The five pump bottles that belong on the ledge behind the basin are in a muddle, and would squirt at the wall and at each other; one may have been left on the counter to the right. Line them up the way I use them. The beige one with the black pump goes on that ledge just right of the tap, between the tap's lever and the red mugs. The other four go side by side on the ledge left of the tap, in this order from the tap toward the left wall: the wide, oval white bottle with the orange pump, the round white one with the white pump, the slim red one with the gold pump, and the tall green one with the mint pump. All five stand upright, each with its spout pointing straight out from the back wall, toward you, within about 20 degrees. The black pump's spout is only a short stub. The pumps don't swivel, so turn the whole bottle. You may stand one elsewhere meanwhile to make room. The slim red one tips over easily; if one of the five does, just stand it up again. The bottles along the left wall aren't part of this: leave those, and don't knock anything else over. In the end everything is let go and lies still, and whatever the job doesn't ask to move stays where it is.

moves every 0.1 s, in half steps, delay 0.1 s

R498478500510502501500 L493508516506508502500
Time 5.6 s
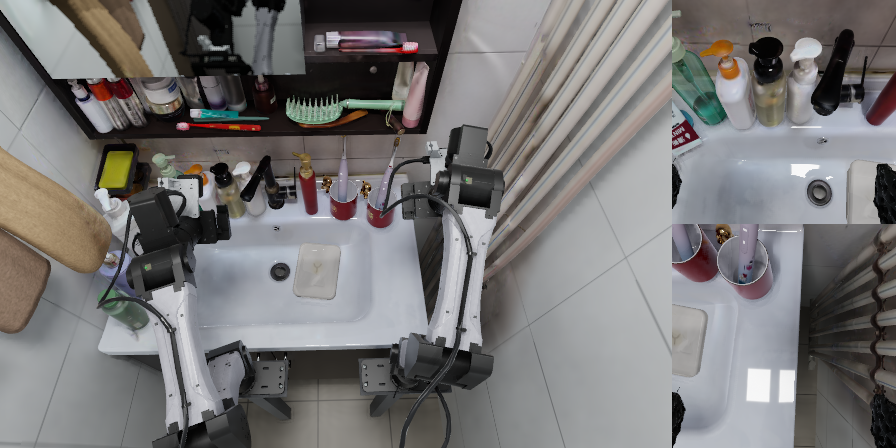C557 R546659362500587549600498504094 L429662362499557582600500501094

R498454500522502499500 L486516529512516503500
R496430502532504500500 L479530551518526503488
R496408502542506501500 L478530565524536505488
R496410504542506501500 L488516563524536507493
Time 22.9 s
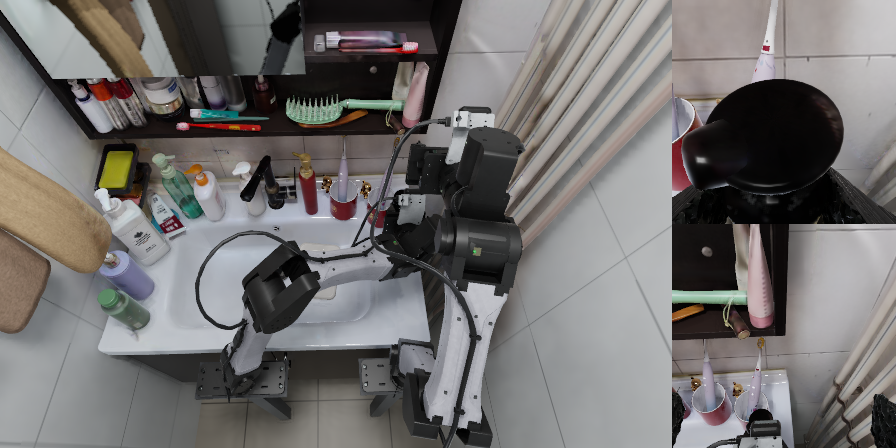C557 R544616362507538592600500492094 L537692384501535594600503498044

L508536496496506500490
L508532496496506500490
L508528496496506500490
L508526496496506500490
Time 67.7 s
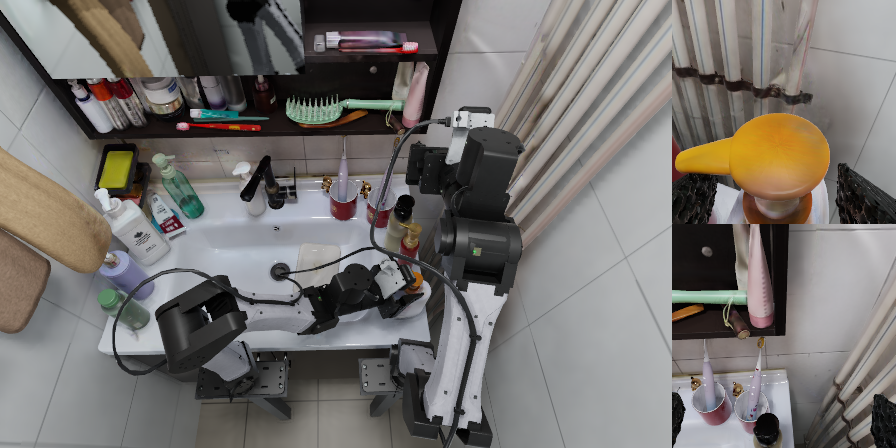C557 R544616362507538592600500492094 L544697336590529532534499406059

L496512502
L498510502
L498506502
L498504502
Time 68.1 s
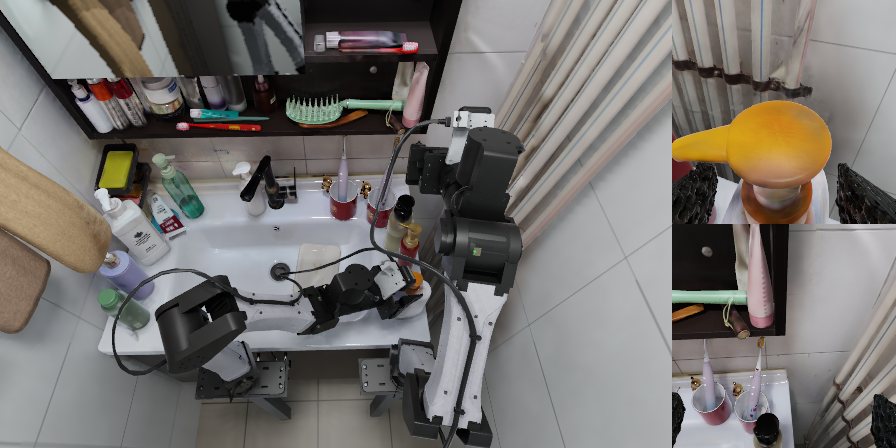C557 R544616362507538592600500492094 L544699336589532532534499406059

L500502502
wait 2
L486496497
L471490490
L455486485
L445490485
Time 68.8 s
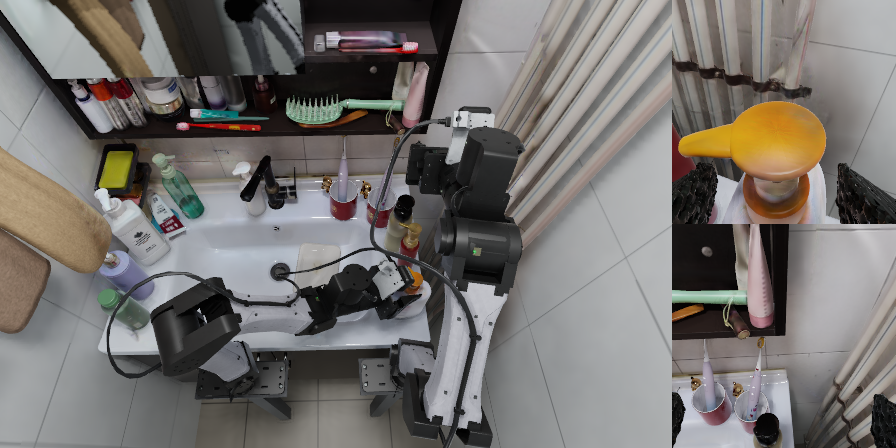C557 R544616362507538592600500492094 L541696334590530532534499406059

L442500495498494504500
L442510503496490506500
L431516522496478506500
L420516537496468506500
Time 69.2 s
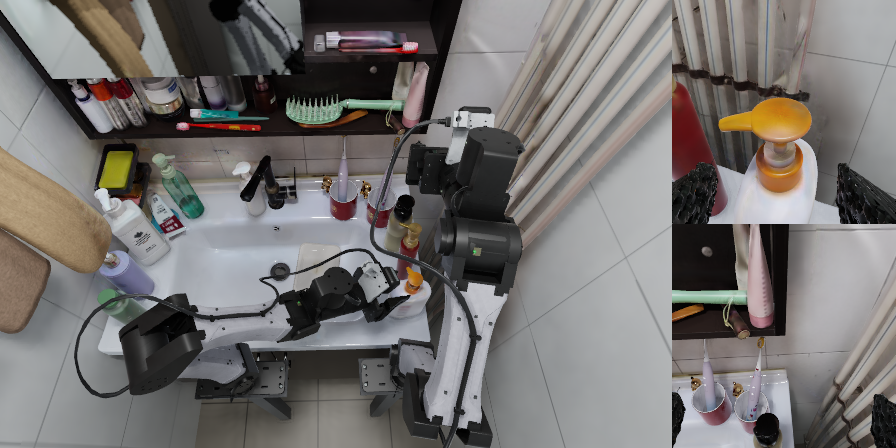C557 R544616362507538592600500492094 L533692333589528535537500407059

L436518534494472506500
L433516540494468504500
L427518544492466504500
L419520545492464504500
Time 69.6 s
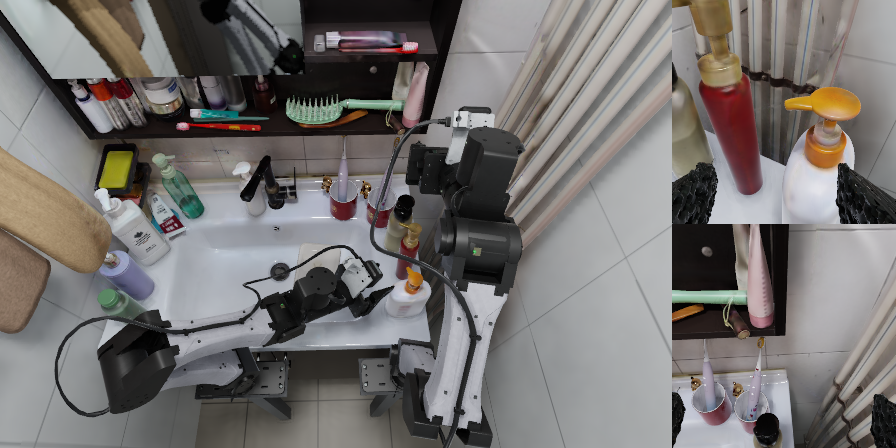C557 R544616362507538592600500492094 L524690338585527546547501412059

L415514547494460502500
L413516547494460502500
L415522545492462504500
L413520547492460504500
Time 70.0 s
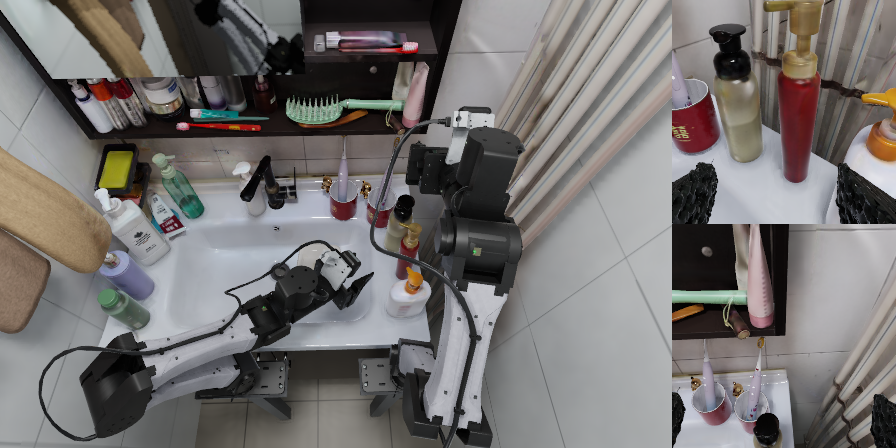C557 R544616362507538592600500492094 L512688344575525561563500422059

L413520547492460504500
L417522541492462504500
L415522543492460502500
L413522543492460502500
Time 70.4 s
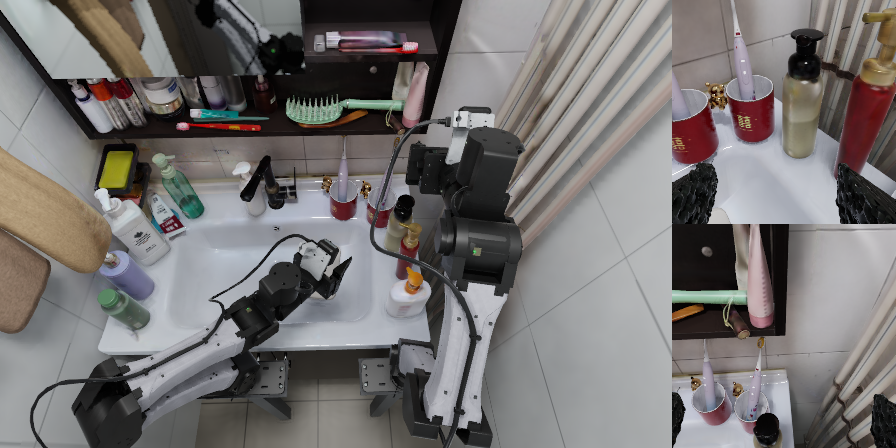C557 R544616362507538592600500492094 L498686352561524575578500437059

L420522539492462502500
L418520539494462502500
L416518539494462500500
L420518537494462500500
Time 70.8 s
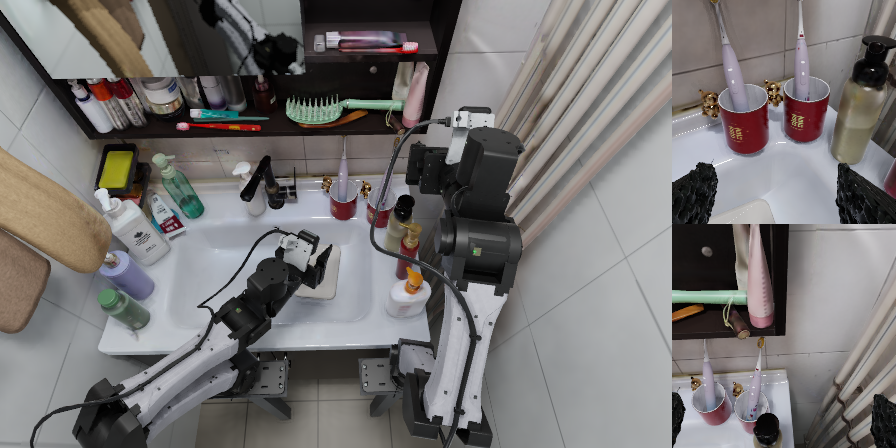C557 R544616362507538592600500492094 L487685358548523585587500451059

L418516535494462500500
L416514533494462500500
L418510533496464498500
L416504531498464496500
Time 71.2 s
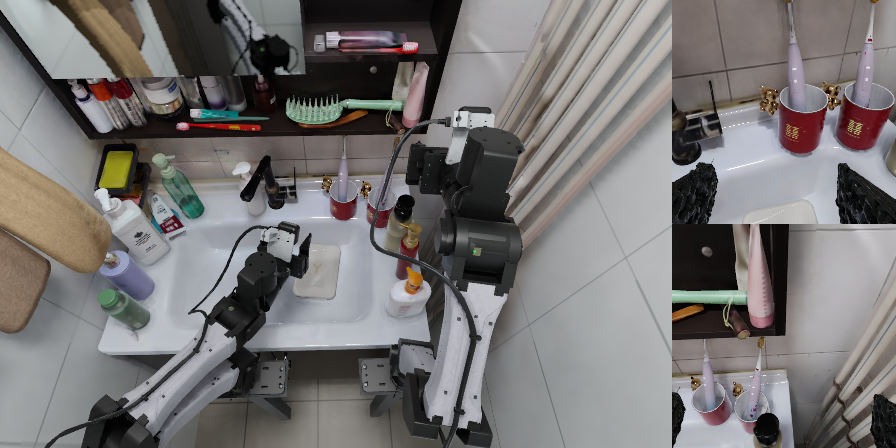C557 R544616362507538592600500492094 L474685364531524592595500468059

L416500533500462496500
L418498531500464496500
L418496531502464496500
L414488533504462494500
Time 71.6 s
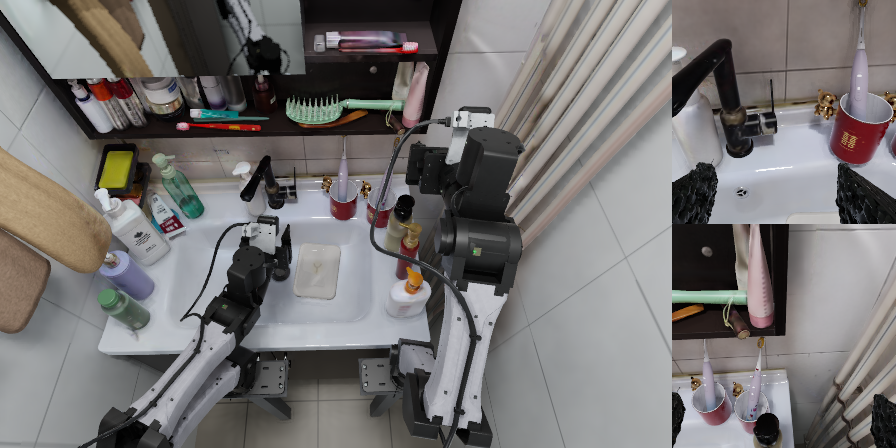C557 R544616362507538592600500492094 L461685368513524596599500486059

L416482535506464494500
L416476537510464495500
L416466539514464495500
L420456539518464495500
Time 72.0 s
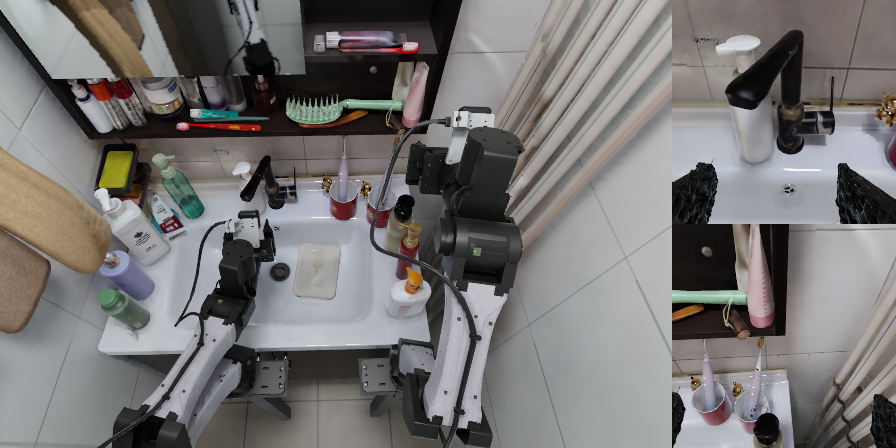C557 R544616362507538592600500492094 L446688372493526596600501507059

L417452541518462495500
L413452541520460495500
L420456537520464495500
L418456537520462497500
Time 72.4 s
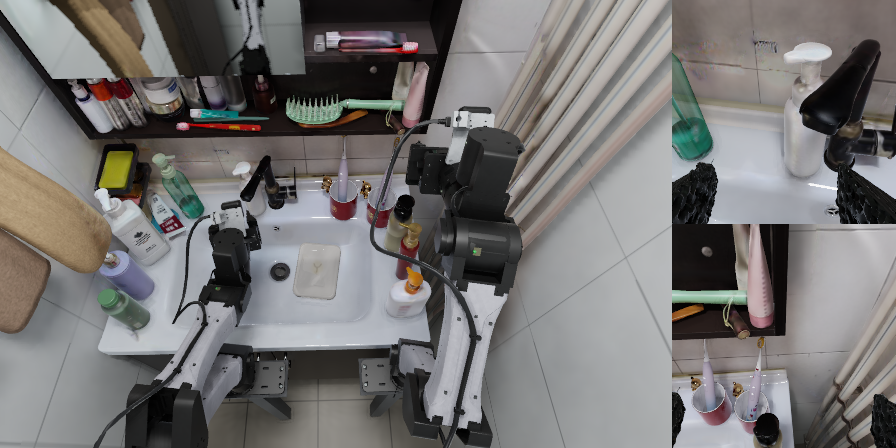C557 R544616362507538592600500492094 L433688377475526593597502525059

L415456541520460497500
L422458539520462497500
L419462541520460497500
L415466543520456499500
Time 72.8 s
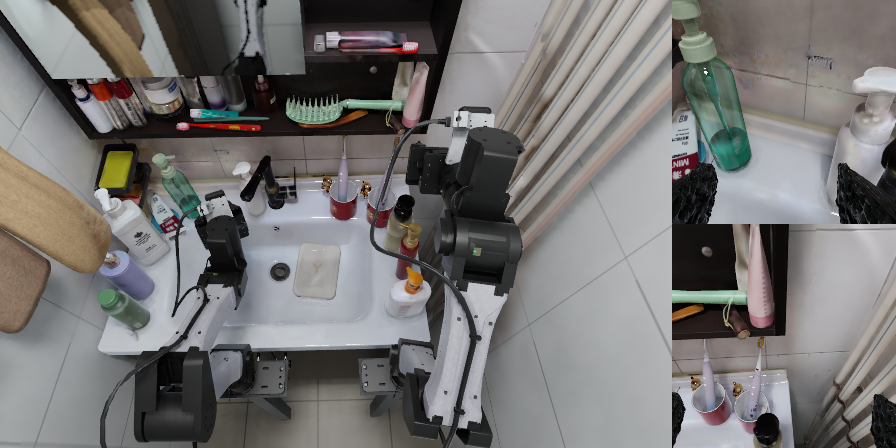C557 R544616362507538592600500492094 L424687382461524589592502540059

L424468540520460499500
L421472541520458499500
L421474543520456499500
L436474534520464499500
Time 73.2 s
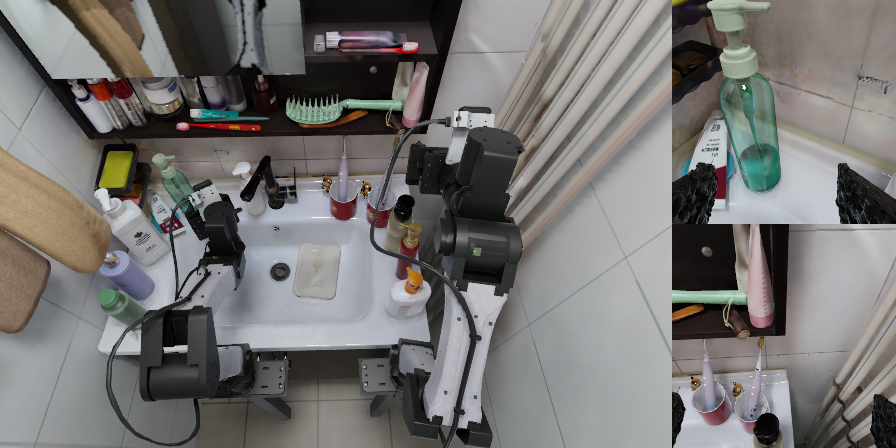C557 R544616362507538592600500492094 L414687388445522581583502556059

L444480533518464499500
L448482531518466499500
L452484533516468499500
L458490530514470501500
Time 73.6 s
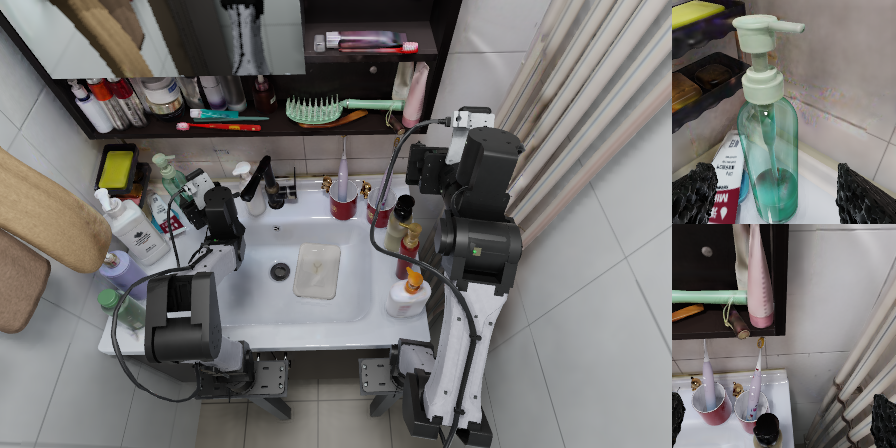C557 R544616362507538592600500492094 L407686394434518573574501567059

L463490524514472501500
L467492522514474499500
L471494520512478499500
L477494515510482499500
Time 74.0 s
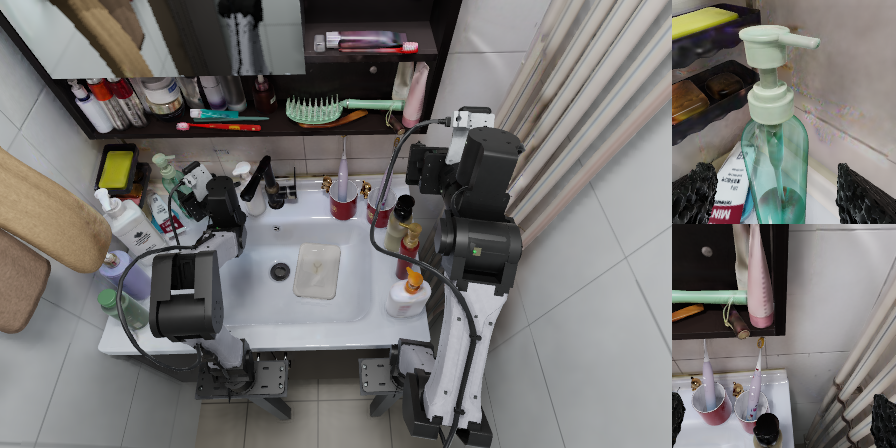C557 R544616362507538592600500492094 L403686398425516565566500576059

L479498513510484499500
L481500515508484498500
L481504517508484498500
L481504519508486498500
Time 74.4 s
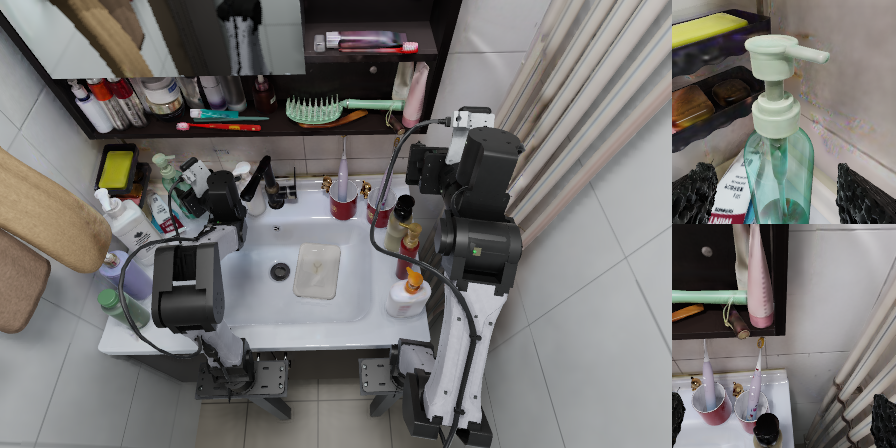C557 R544616362507538592600500492094 L401685400422514561562499579059

L485506513506488498500
L488504507506492498500
L490502505506494498500
L492504506506494498500
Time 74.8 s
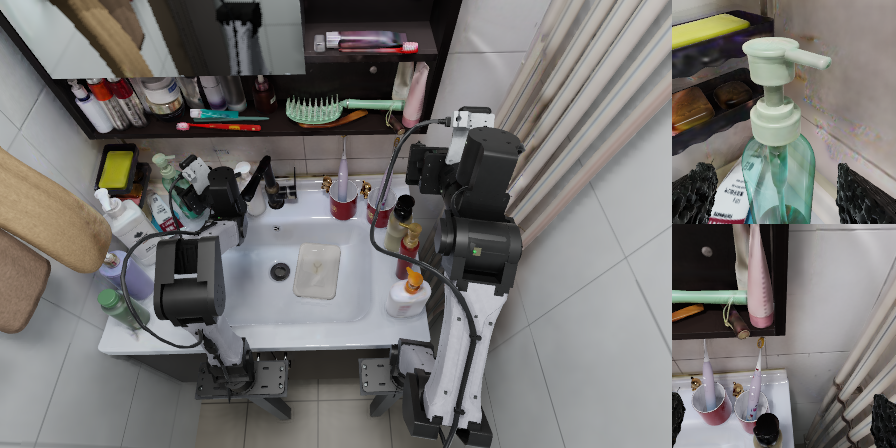C557 R544616362507538592600500492094 L400685401420514559559499581059

L492504506506494498500
L492504506506494498500
L494504504506496498500
L496500502
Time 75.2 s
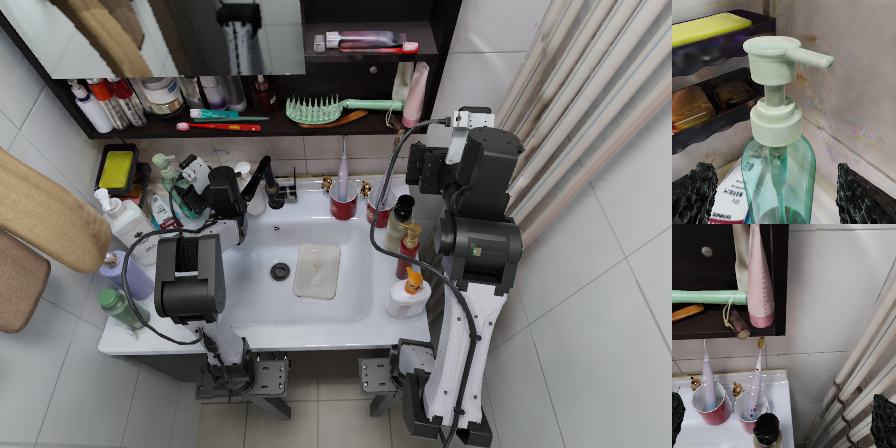C557 R544616362507538592600500492094 L399686401419514557558498582059

L496498502
hold
hold
hold
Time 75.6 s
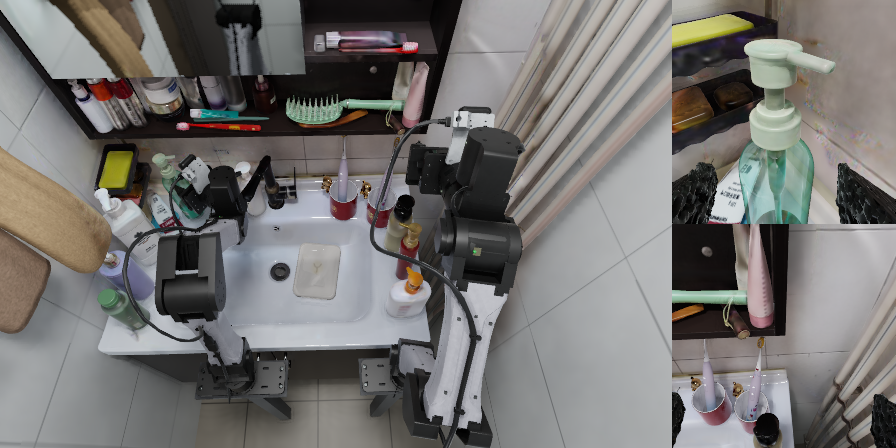C557 R544616362507538592600500492094 L399686402419513557557496582059

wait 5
L485504509
L469506520
L458506528
L466504532
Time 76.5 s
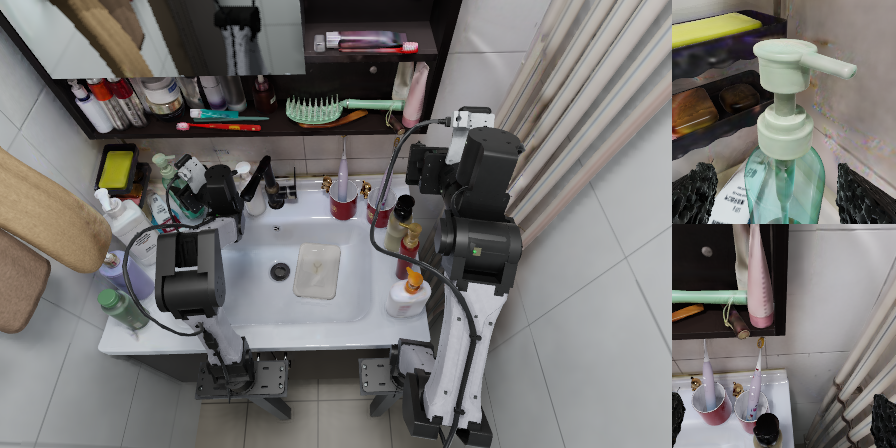C557 R544616362507538592600500492094 L395686402417513554554496584059

L478502531498508502500
L492500526498510502500
L495500524498510502500
L495500522498508502500
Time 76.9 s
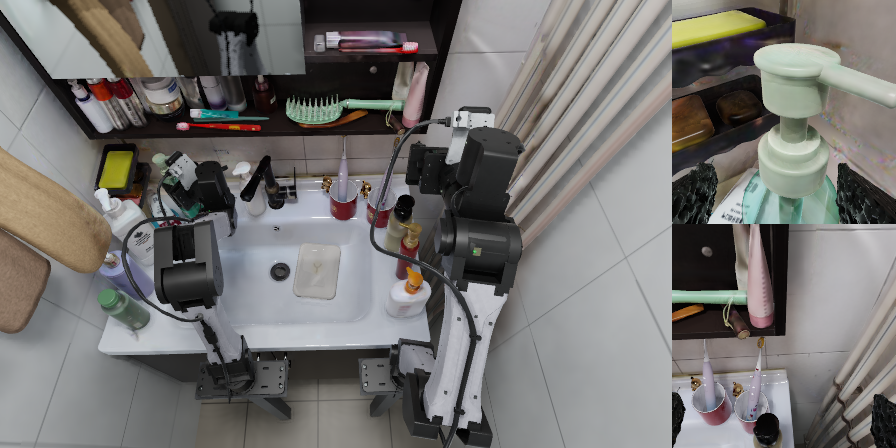C557 R544616362507538592600500492094 L390687405417513554554495584059

L491500521498508502500
L493500520496508502500
L493500520496508502500
L493500520496508502500
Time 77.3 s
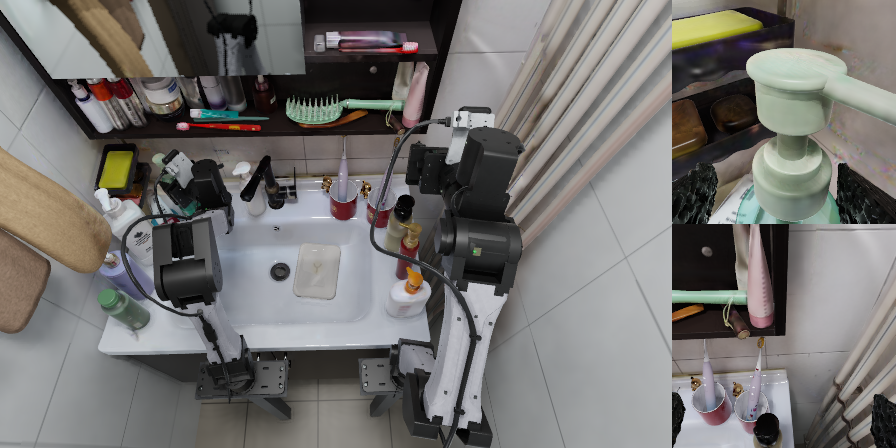C557 R544616362507538592600500492094 L387687407417513554554494584059

L495504518496508502500
L501506514494508502500
L505506512494508504500
L507502510496508504500
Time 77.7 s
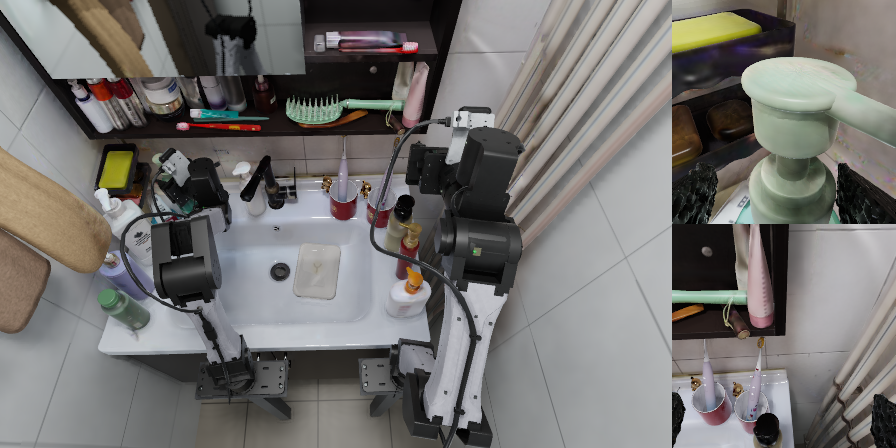C557 R544616362507538592600500492094 L386688408417513554554494584059

L507502510496508504500
L508500508496506502500
L508500508496506502500
L506502508496506502500
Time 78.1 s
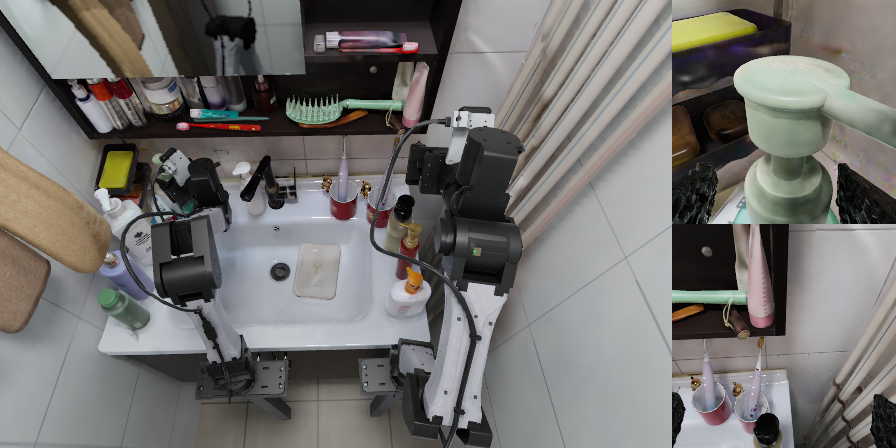C557 R544616362507538592600500492094 L386688409417513555555495584059

L506502506
L504502504
hold
hold
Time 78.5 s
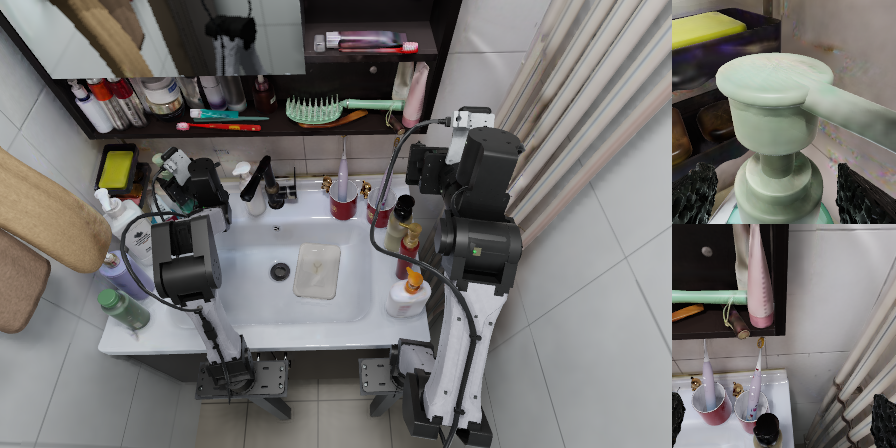C557 R544616362507538592600500492094 L386688409419513557557497582059

hold
L500500500500500500466
L500500500500500500466
L500500500500500500482
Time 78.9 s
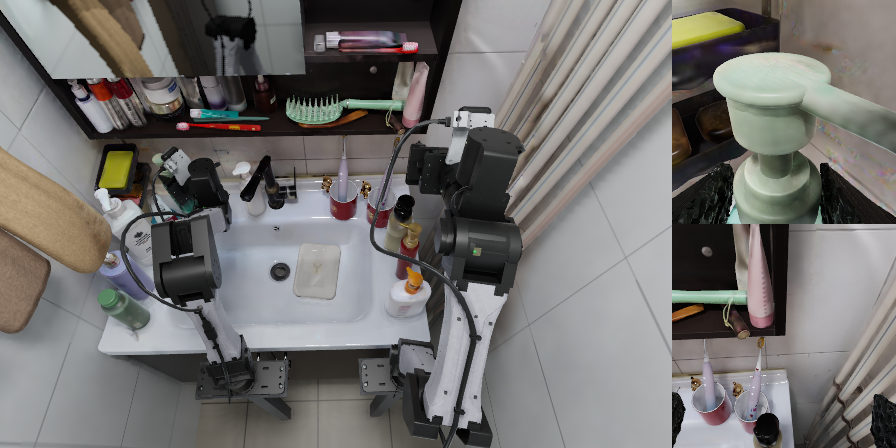C557 R544616362507538592600500492094 L386688410419513557557497582038

L500500500500498500491
L500500500500498500491
L500500500500500500491
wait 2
L502492500
L502484500502500500490
L500474500
L500464498
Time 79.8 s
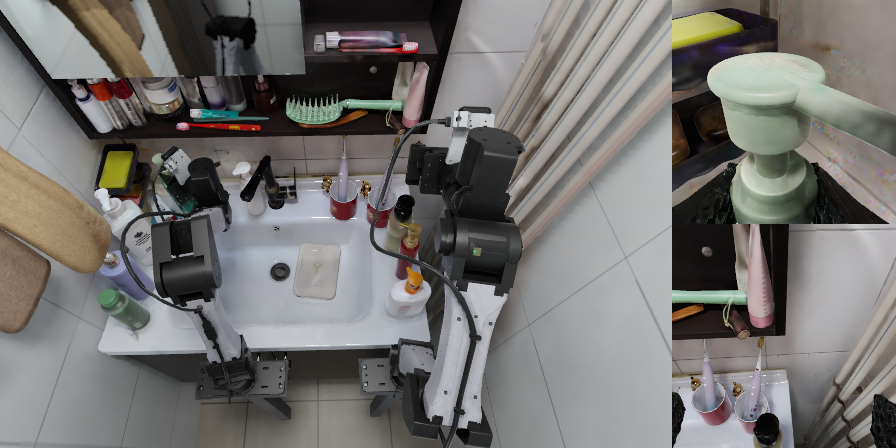C557 R544616362507538592600500492094 L386688410419513557557497582034

L500466498
L500466496
L500466494506500500490
L500466494506500500490
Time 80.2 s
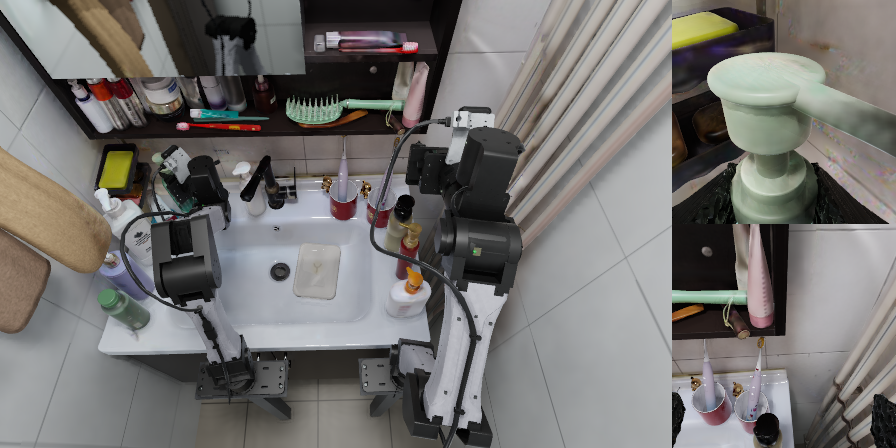C557 R544616362507538592600500492094 L386688410419514557557499582034

L500466494506500500490
L502466494506500500490
L502468494506500500490
L500468496508500500490
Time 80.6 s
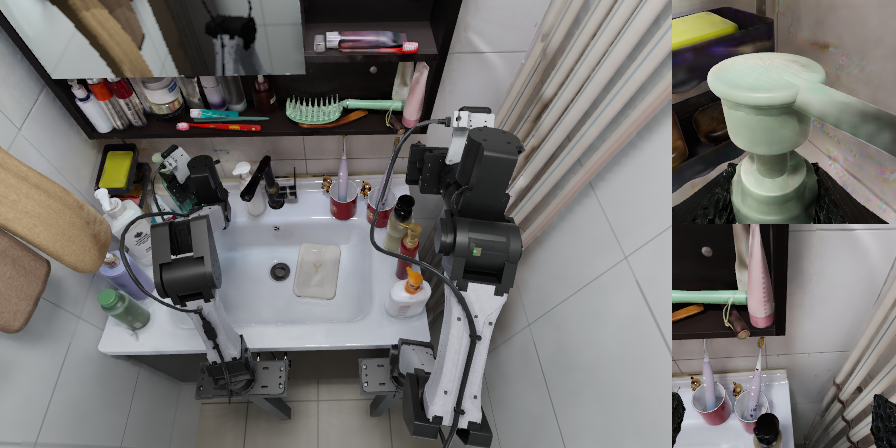C557 R544616362507538592600500492094 L386687410419515556557500582034

L500470498510500501490
L500478500508500500490
L500486502
L500492502
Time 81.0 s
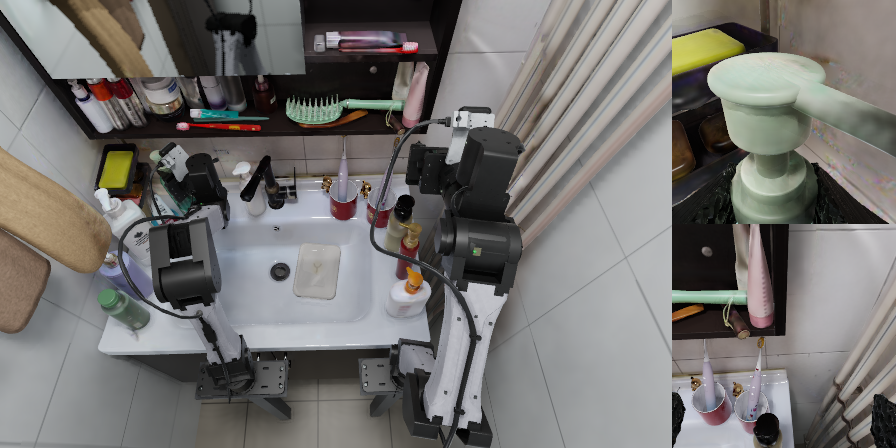C557 R544616362507538592600500492094 L386684409419514557557498582034

L500494502
L500496502
L500496500
L500496500
L500496500
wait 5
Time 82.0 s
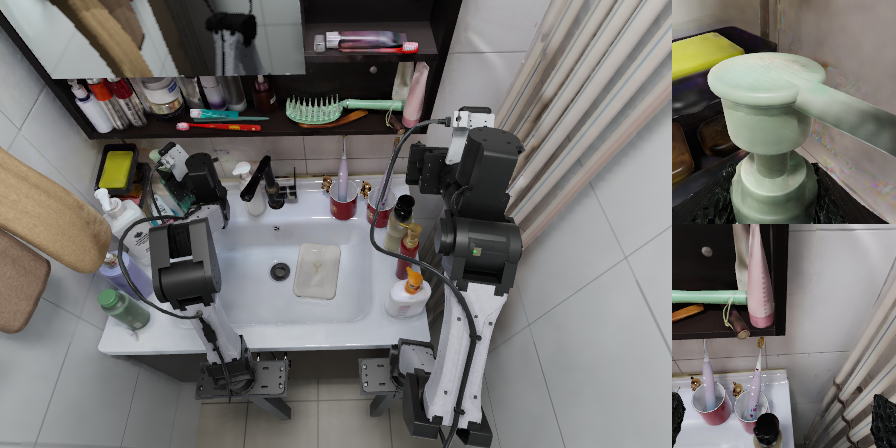C557 R544616362507538592600500492094 L386684410419513557557497582034

hold
hold
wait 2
L513500489500504500490
L526498475500510500490
